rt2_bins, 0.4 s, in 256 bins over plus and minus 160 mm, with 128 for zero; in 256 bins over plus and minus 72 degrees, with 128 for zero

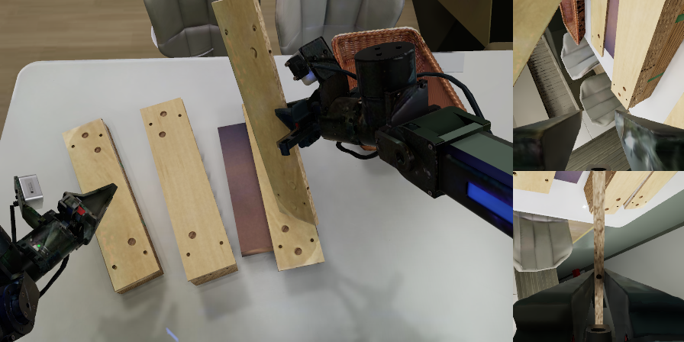R 458 -90 317, 61 54 -58, -50 83 25, 8. L 420 201 233, 67 -64 -39, -4 49 -87, 35. Camera 173 13 800, 38 -8 -92, -21 -98 0

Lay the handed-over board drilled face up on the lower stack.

0 129 128 128 75 84 192 255 128 128 128 128 128 128 152
